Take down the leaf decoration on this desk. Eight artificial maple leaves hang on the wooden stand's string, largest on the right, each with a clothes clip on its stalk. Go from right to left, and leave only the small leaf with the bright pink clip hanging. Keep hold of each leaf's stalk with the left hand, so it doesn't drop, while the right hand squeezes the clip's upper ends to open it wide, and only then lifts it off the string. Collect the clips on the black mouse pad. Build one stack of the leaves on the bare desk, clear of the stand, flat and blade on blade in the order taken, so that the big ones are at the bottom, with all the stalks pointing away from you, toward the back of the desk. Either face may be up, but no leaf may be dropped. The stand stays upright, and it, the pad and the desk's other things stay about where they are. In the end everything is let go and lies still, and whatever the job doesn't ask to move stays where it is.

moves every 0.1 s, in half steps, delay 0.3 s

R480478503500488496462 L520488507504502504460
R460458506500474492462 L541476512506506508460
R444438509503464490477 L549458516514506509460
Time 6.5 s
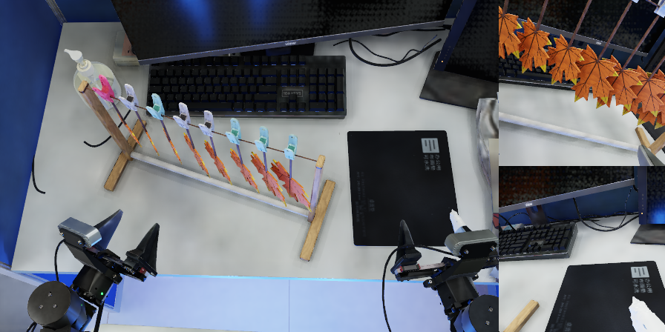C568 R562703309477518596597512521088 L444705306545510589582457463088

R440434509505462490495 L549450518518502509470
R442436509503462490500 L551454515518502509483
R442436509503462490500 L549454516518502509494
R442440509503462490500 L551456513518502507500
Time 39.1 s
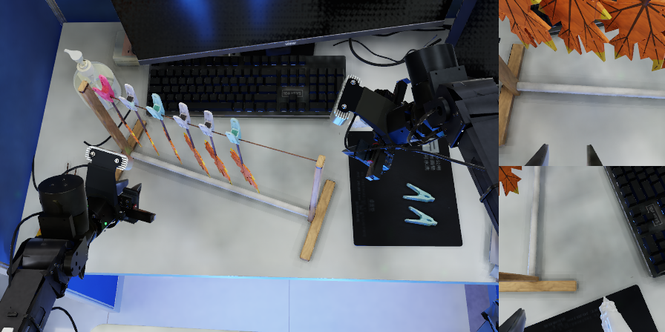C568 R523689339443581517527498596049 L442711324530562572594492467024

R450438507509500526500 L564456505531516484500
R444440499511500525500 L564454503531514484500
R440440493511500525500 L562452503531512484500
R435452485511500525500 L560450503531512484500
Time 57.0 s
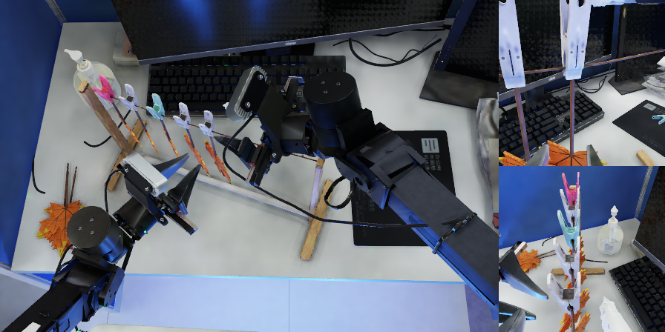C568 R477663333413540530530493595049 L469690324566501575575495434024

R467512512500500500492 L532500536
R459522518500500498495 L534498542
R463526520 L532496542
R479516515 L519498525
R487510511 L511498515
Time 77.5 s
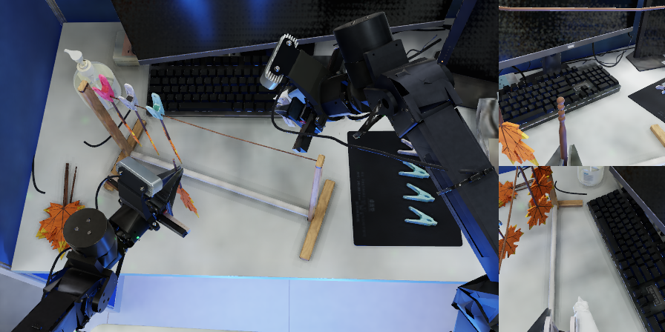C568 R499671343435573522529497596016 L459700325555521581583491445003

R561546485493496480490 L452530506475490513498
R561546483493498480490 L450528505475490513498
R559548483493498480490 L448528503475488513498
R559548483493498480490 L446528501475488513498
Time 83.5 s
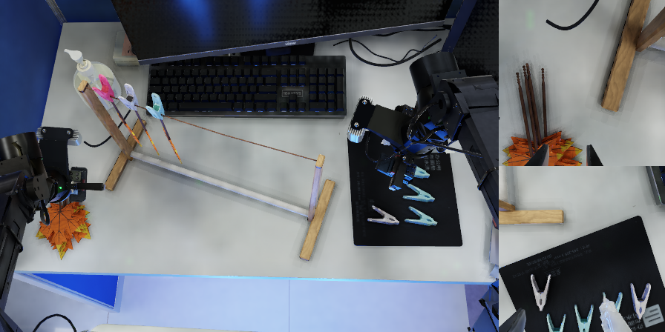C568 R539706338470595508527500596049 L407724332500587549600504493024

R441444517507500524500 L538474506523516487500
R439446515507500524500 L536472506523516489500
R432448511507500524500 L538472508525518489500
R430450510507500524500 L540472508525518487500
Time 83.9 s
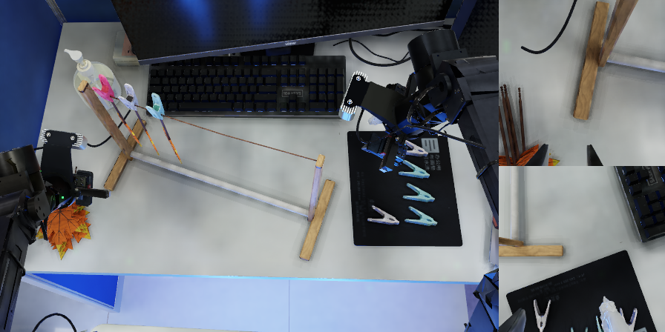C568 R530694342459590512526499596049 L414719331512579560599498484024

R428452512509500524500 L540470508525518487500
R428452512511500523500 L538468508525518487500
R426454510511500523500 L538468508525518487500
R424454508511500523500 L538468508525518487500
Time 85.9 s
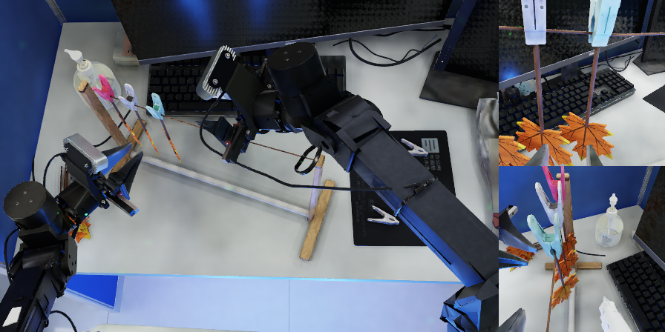C568 R467667342417548527528495596049 L444693332564510576577492437024

R470480502509502512500 L510488499508504498500
R476480503508500510500 L508490500506504498500
R480480503506500510500 L506492502506504498500
R480480501506500510500 L506492502506504498500
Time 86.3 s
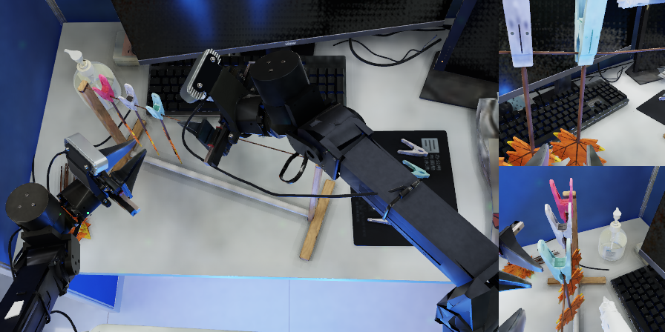C568 R461665341414543529529494596049 L446691332567505574575493434024

R478478499506502510500 L506492502506504498500
R480480501506502510500 L506492500506504500500
R484484503506500508500 L506496500
R492484502506500506500 L504498500
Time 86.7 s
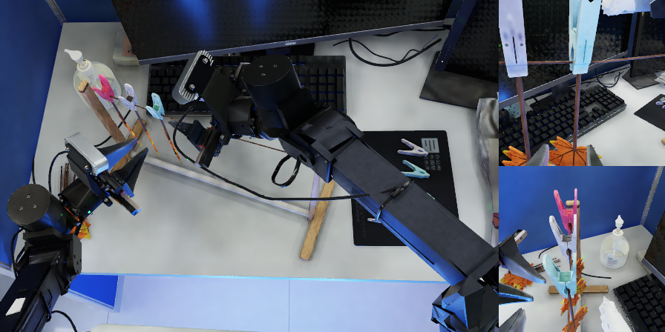C568 R458665341413540529529494595049 L447690332568502574573494432024

R494482502506500506500
R496480500506500506500
R496482500506500506500
R496482500504500504500
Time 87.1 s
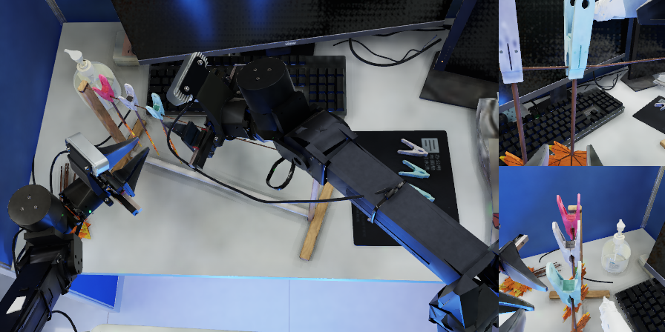C568 R457665341413539529529494595049 L447689332568501573573495432024

R498484500
R498486500
R500494500
R500494500
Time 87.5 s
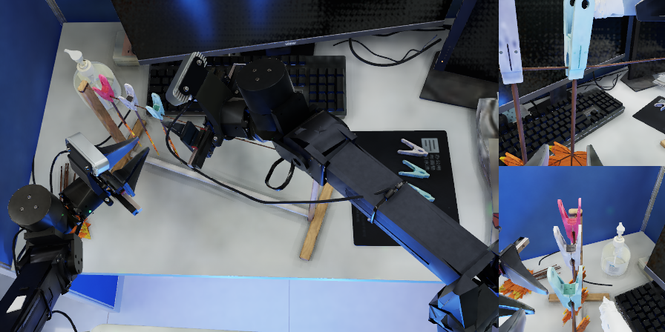C568 R457664341412538530529493595049 L447689332569501573573495432024

R500496502
hold
hold
hold
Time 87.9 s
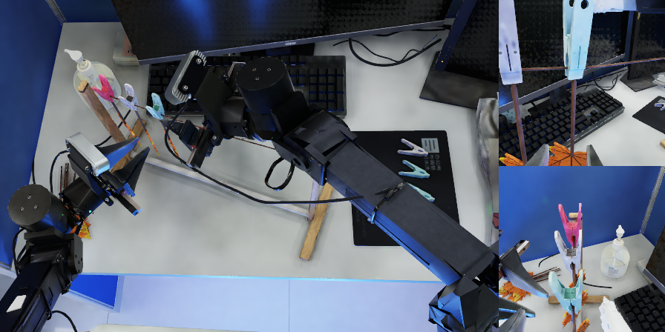C568 R457663341412537530529493595049 L447689332569501573573495431024

hold
R482508507500500500492 L517498517
R467514514500500500492 L534500534
R457522514 L536498544
R459520514 L532496544
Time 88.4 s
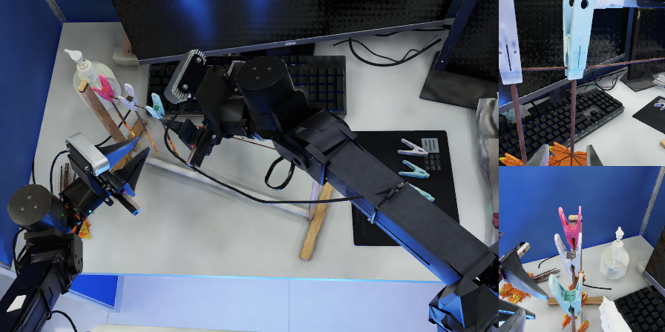C568 R456662342412536530530492595046 L449689332569501572572495431024

R474510509 L517496527
R484508505 L509496518
R486508505 L509496516
R490510503500500500492 L505496514502498500476
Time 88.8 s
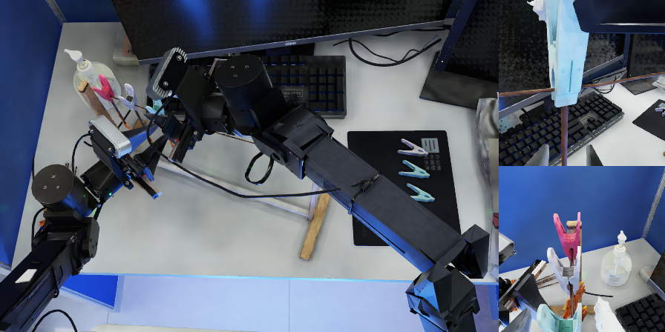C568 R449665344412537530529492595042 L456690339570501572572494430024

R496508500498500498492 L498496508502498500476
R498504500500500500495 L496496504502498500490
R498504498 L496496504
R498506498 L496496504
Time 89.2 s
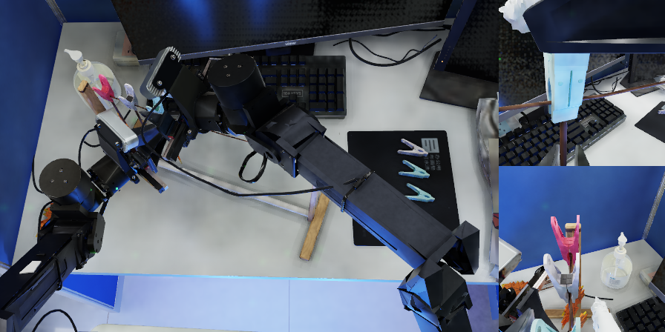C568 R447666345412537530530492595035 L457690341570501571571495430002

R498504498 L496496504
R498502498500500500466 L496496502
R498500500500500500466 L496496502
R500500500500500500481 L496496502
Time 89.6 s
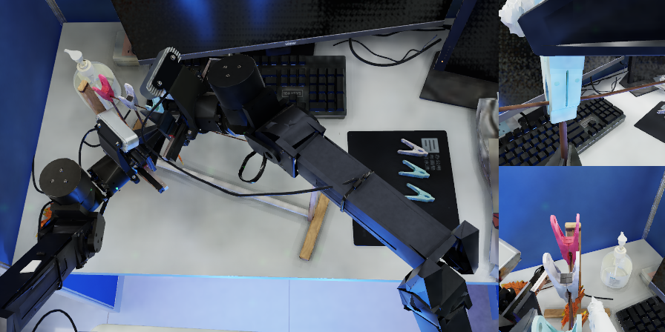C568 R447666345412537530530492595034 L457690341570501571571495430002

R500502500500500500484 L498496502
R500502500500500500484 L498496502
R500500500500500500484
R500488498
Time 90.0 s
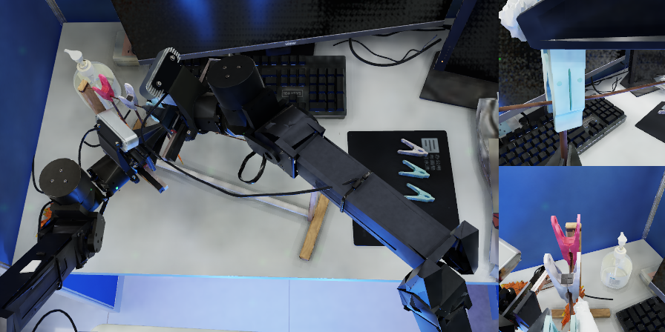C568 R447666345412537531530492595016 L457690341570501572572495430002

R500476500
R500472500
R500482500 L502506500
R500492500 L502504498
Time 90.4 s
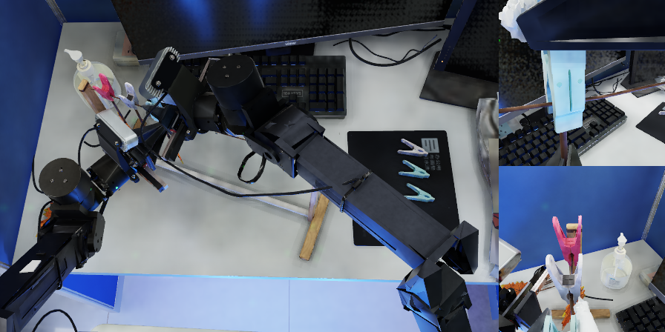C568 R447664345412536531530492595016 L457689341569500572572496431002

R500492500 L502504498
R500488500 L502504498
R500488500 L502504498
R500492500 L502504498
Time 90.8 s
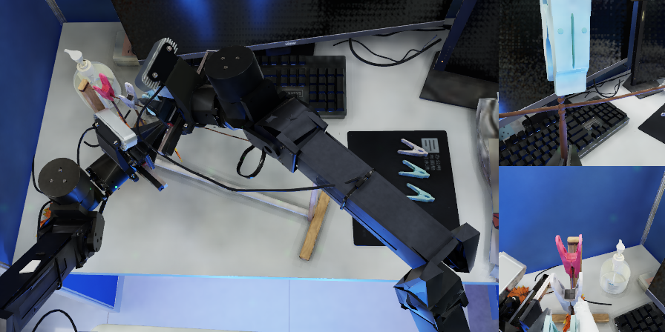C568 R447660345412536531530492595016 L457689341569500572572496431002

L502504498
L502504498
R500504500
hold
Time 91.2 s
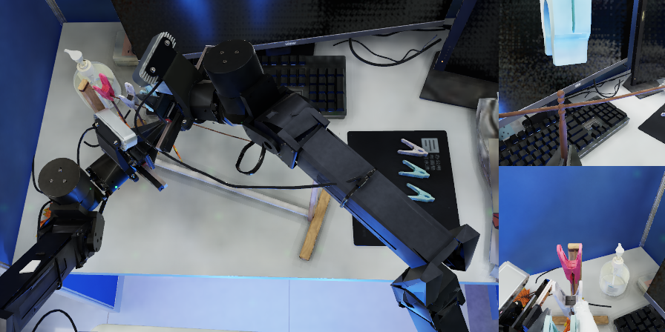C568 R447657345412536531530492595016 L457689341569500572572496431002

hold
hold
hold
hold
hold
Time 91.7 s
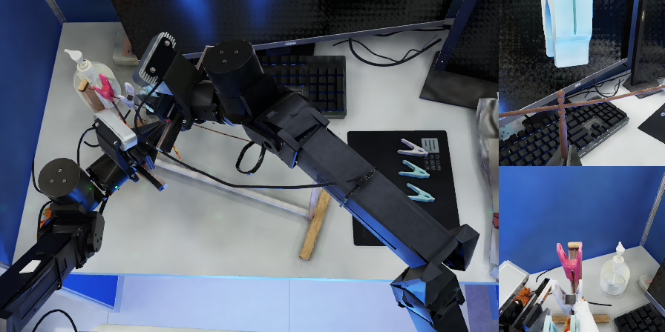C568 R447658345412537531530492595016 L457689341569500572572496431002

R528494497496500492490 L500520502
R556488493493500486490 L502536504
R576490492493500482490 L509532488
R582486492495498482490 L516508469
R577494488495496482490 L520488457
R577506486495496482490 L518490453
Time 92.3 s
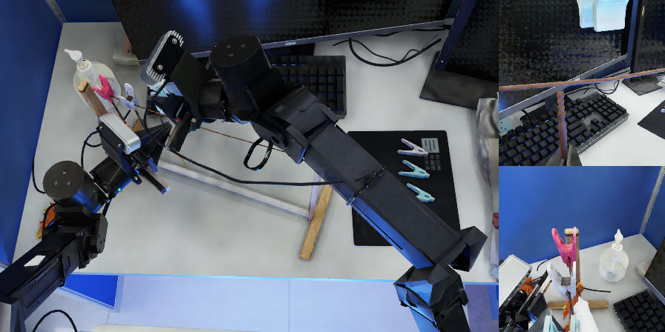C568 R453659345415543530530494595016 L457694341569502572572494431002

R577510488495496482490 L504496456
R576514490493496482490 L492496460
R574520488493496480490 L477502471496496502498
R574518488493496482490 L465506480490492506498
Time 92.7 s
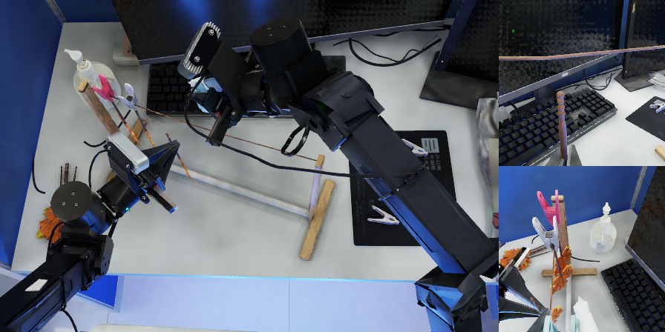C568 R467658345421554529530494595016 L460694333569501572572495431002

R573516486493496482490 L459518490483488511498
R574520488493496482490 L458530498477486513498
R571526486493494482490 L456536506473484515498
R569526486493494484490 L455536512473482515498
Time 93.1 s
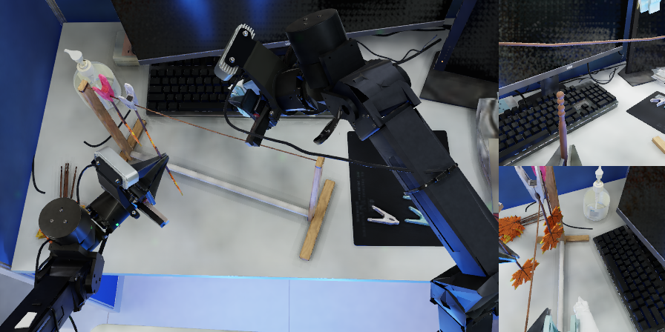C568 R483663344429566526530495595016 L454695327564508576577493436002

R567532487491494484490 L455536512475482515498
R567534487491496482490 L454534510475482517498
R567536485491496482490 L452532506475482517498
R567536487493496482490 L450532505475482515498
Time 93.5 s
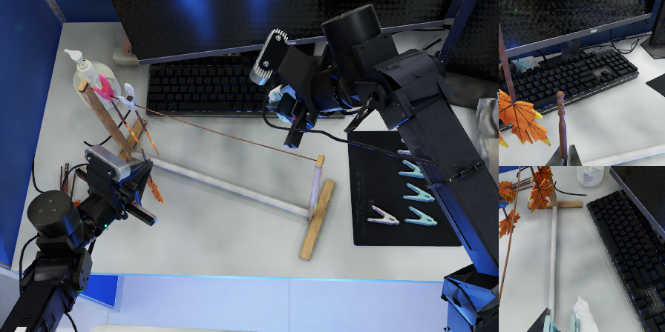C568 R496669344437574522529496596016 L446702329553528580584490447002

R566540489493496482490 L450532503475482515498
R566544489493498482490 L450528503475482515498
R563548487493498480490 L448526501475482515498
R561548487493498480490 L446526499475482515498
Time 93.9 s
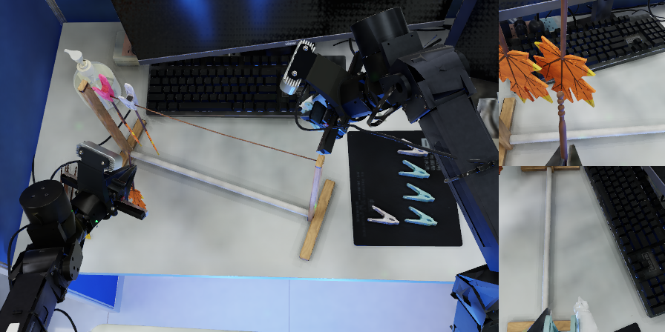C568 R509677343445582517528498596016 L437709330540547579591490460002

R557550485493496482490 L446524499475482517498
R555552485493496482490 L448524499475482517498
R551554485493498482490 L446522499475482515498
R549556487493498482490 L446522499473482515498
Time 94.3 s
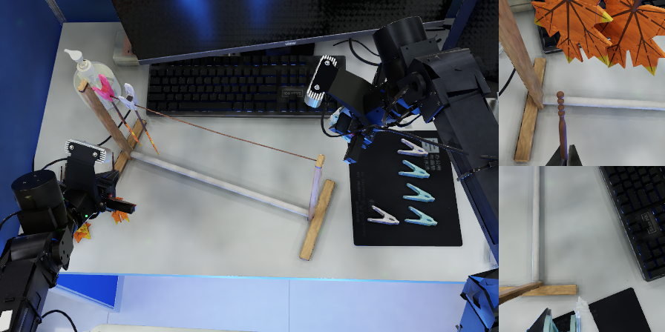C568 R520688341456589513528500596016 L427714330524564573596494473002

R545558488495498482490 L446522501475482515498
R543560488495498482490 L446522501475480515498
R539560488495498482490 L444522503475480515498
R537562488495498482490 L444522505475480515498
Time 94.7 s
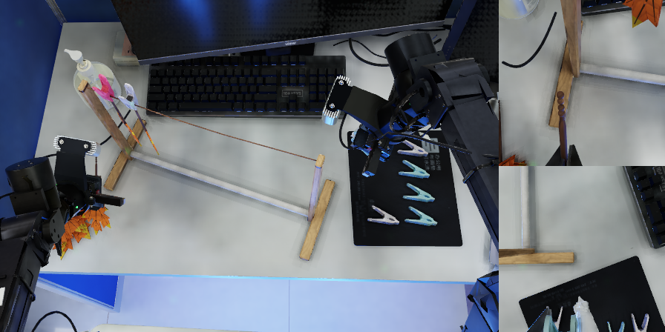C568 R529700339467594508527502596016 L418719330509578562599500486002

R535564488495498482490 L446522509475480515498
R533564488493498482490 L446522511475480513498
R529566489493498482490 L449522515475480513498
R527572489493498482490 L449526515473480515498
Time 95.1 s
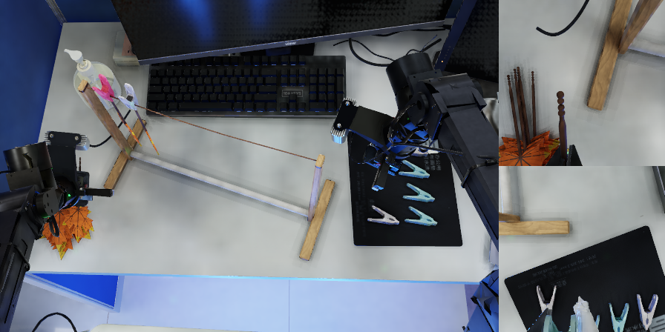C568 R536714336478598504527502596016 L408724331493588547599510497002

R525576487491498482490 L455530514473478515498
R523572487493498482490 L461534514475478515498
R513546489495498488490 L476520507484486509498
R510540492496498490490 L482520505486488507498
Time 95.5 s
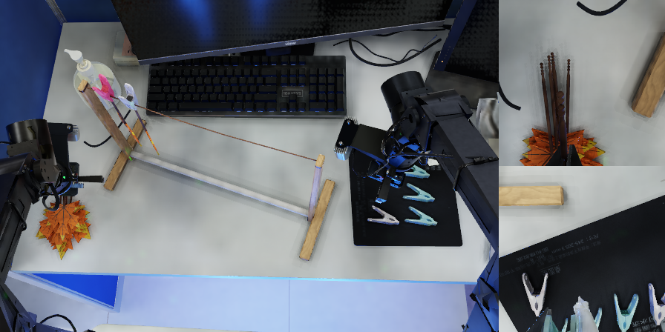C568 R541727335490599500527503596016 L398730335479593529598520506002

R508542492494500490490 L484522507486488509498
R509548488491500488490 L486526505486488509498
R507534490494500492490 L490516503490490506498
R505526490496500494490 L492512504494492504498
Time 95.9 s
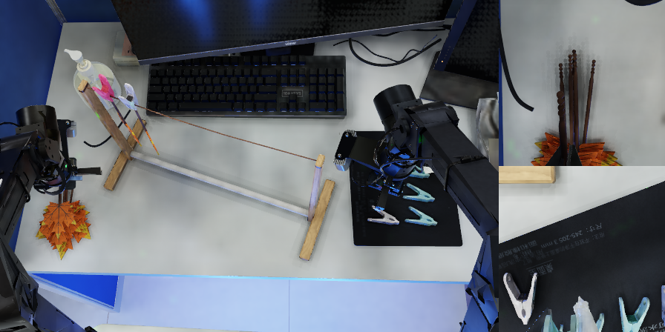C568 R543736334497600498527503596016 L395736337471594516596527511002

R505524490 L496514502496496502498
R503524490 L496514500
R504522492496500496490 L496510502498496502498
R503522490 L496510502
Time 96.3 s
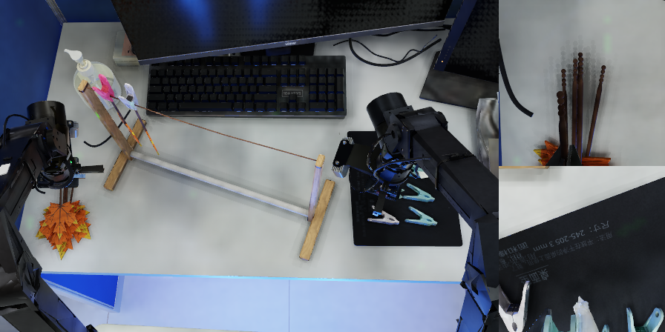C568 R544742333501600497527503596016 L394739337468594510594531514002

R503520488 L496510502
R505520490 L496510504500498502498
R504516492 L498508502
R503510490496500498526 L498504500498498502514
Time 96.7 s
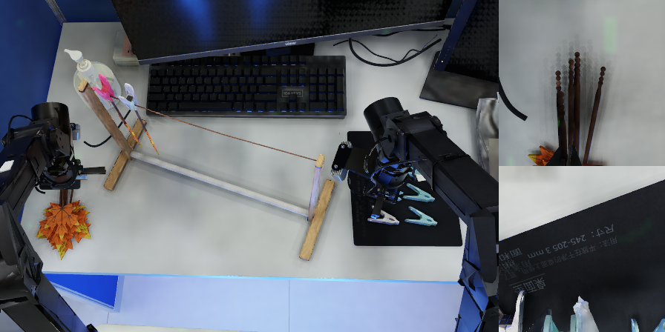C568 R544745333503600496527503596016 L393742337467594509594531514002

R503506490496500498526 L498500500500498500514
R503504490494500498519 L498498500500498500510
R503504490
R503504488
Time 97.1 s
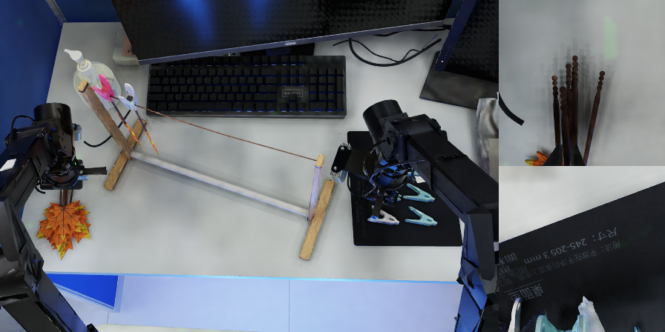C568 R545746333503600497527502596038 L393743337467594508594532514014

R504502492
R502502494
R502502496
hold
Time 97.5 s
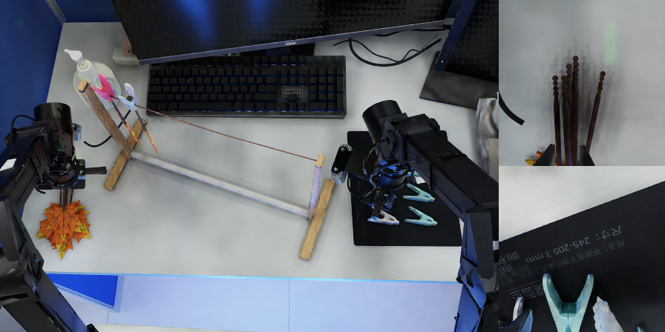C568 R545747332503600495527504596041 L393743338467594508594532515015

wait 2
R492474506502500504509 L506484498502502500509
R485446513504500508509 L512466495504502498509
R471430523507500518500 L518456495514508493500
R463430528509500524500 L520460495519514489500
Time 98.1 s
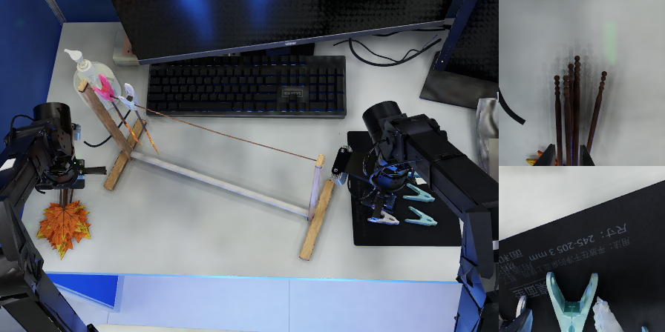C568 R545746332504600493527505596045 L393742337467594508594532515020

R457436528509500526500 L520464497523518487500
R455436530509500526500 L520466501525520487500
R453436530509500526500 L524466503525520487500
R451438530509500526500 L526466503525520487500
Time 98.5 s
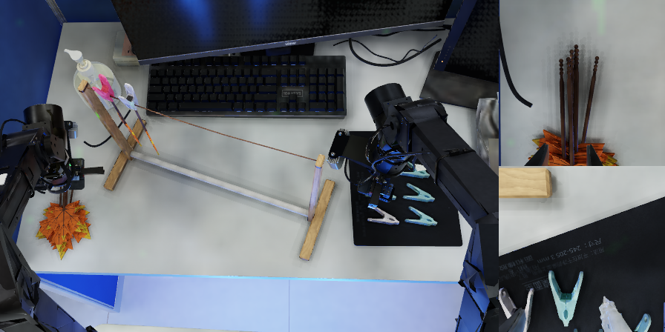C568 R539734337492600498526504596049 L396734335472594519596526513024

R449440529509500526500 L528468505525520487500
R445444529507500526500 L530468506525520487500
R443444529507500526500 L532470508525520487500
R443444527507500528500 L535470510527520487500
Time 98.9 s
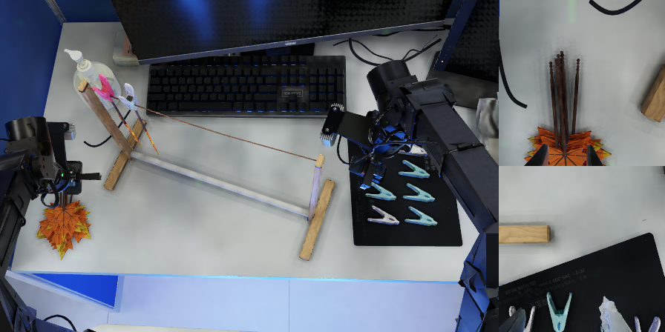C568 R531721344477597505526501597049 L400727334483592536598516506024

R443444525509500528500 L537472512527522487500
R441444525509500528500 L537470514527522487500
R439442527509500528500 L539470514527520487500
R437440527509500528500 L539470516527520487500
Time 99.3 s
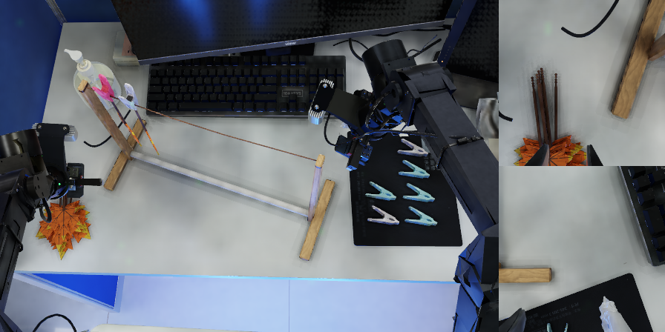C568 R522710349463592510527500596049 L405722334495586551600508497024

R437440525511500527500 L539470516527520487500
R435440523511498527500 L539470516529522487500
R433440519511498527500 L539468514529522487500
R433440517511500527500 L539466514529522487500
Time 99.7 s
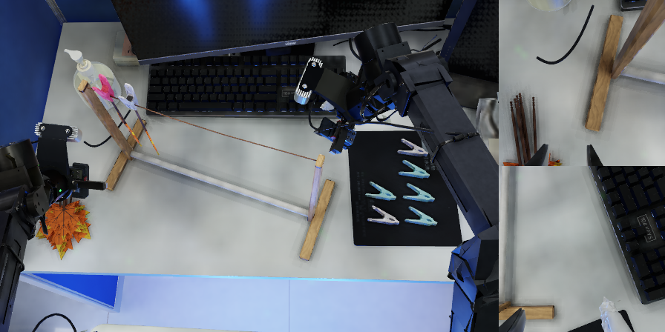C568 R512700354450585515527499596049 L411718335507577563599500488024

R431440514511500529500 L539464512529520487500
R431440514511500529500 L539464512529520487500
R428440510511500529500 L539462510529520487500
R426438506513498529500 L538462508529520487500
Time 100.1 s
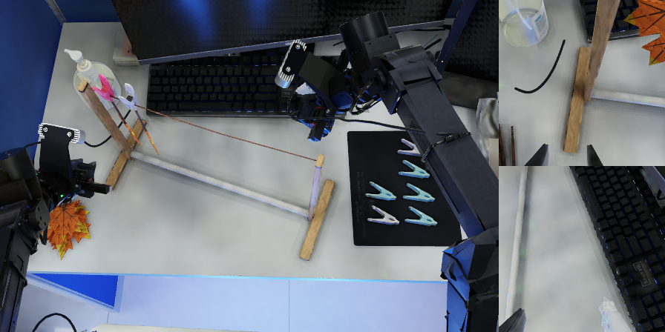C568 R500690356438576520528498596049 L417713336521565573597495477024

R426442500513498529500 L536460506529522487500
R426442496513498529500 L536458506529522487500
R425440492513500529500 L536458504529520487500
R425438490515500529500 L536456502529520487500
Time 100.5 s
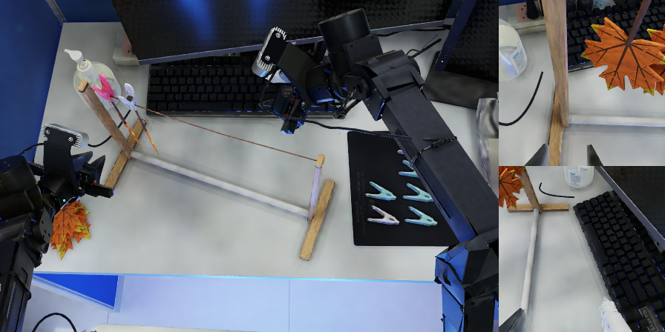C568 R488682357428565523528497596049 L423708337534551579594491466024

R425442488515500529500 L534456502529522487500
R427444488515500529500 L534454500529522487500
R427448486515502529500 L532456498529520487500
R427448484515502529500 L532456496529520489500
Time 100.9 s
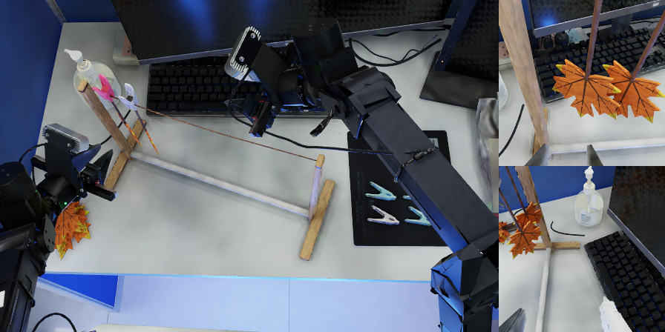C568 R477676355420554526528496596049 L428703337544537582589490456024

R429448482515502529500 L530456494527520489500
R437452483515502527500 L528458493525520489500
R457460490513502521500 L522470493520516493500
R466464492511502519500 L518476493516512495500
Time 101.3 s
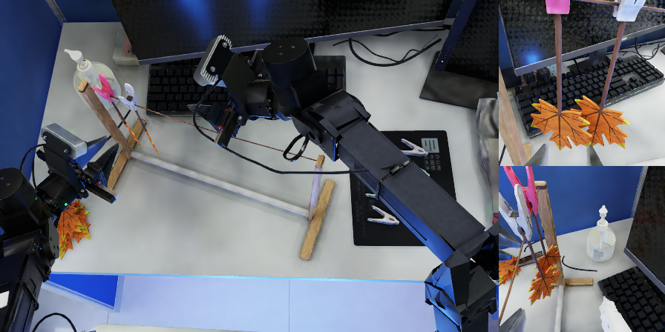C568 R462670350412538529529495596049 L433695337556518581583491445024

R468470494509502518500 L516480495514510495500
R465474490509502516500 L514482495512510495500
R472478491509502514500 L512486493510508497500
R478478495507502512500 L512488493508508500500
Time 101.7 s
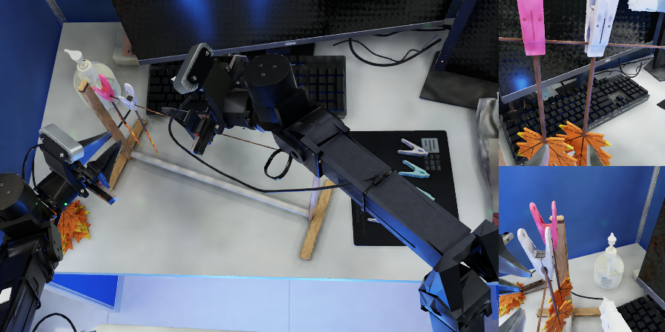C568 R455667348409528531530493595049 L435691336562508578579492439024

R482478497507502512500 L510490496508508500500
R482478497506500510500 L510492496508506500500
R482478495506500510500 L510490496508506500500
R484478495506500510500 L510490496506506498500
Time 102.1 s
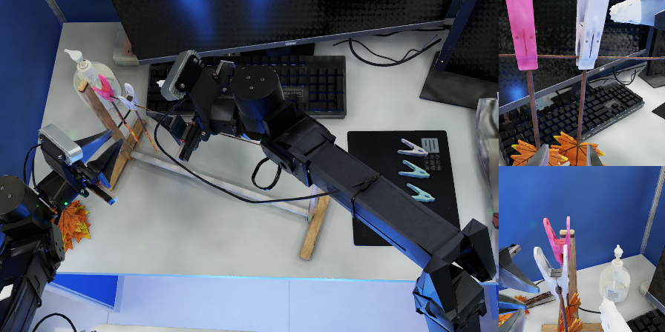C568 R451666346408523532531493595049 L436690336564504577577493437024

R486474497509502512500 L510492496506506500500
R492478498506502508500 L508494494504506500500
R496484500504502506500 L506498494
R498484500504500506500 L506498496
